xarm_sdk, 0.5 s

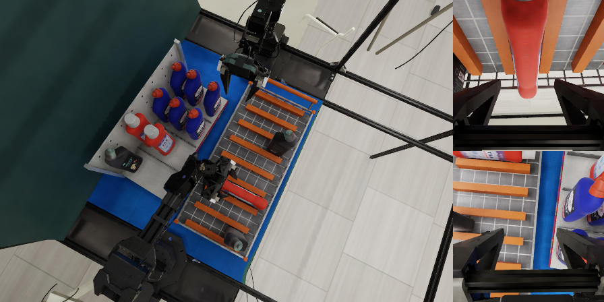R -23 -153 314, -4 61 -79, 100 8 1, 62. L -122 107 152, -51 -1 -86, -3 -100 3, 62. Camera -139 164 1029, 9 -19 -98, -90 -44 0
right.set_servo_cartesian([-22.7, -153.5, 314.4, 179.5, -37.5, 94.9])
right.set_gripper_position(842)
left.set_servo_cartesian([-122.0, 107.3, 152.2, 178.3, 30.4, -2.6])
left.set_gripper_position(834)

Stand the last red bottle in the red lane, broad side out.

right.set_servo_cartesian([-22.7, -153.5, 314.1, 179.5, -37.6, 95.0])
right.set_gripper_position(846)
left.set_servo_cartesian([-131.9, 108.2, 128.8, 180.0, 30.1, -1.4])
left.set_gripper_position(838)
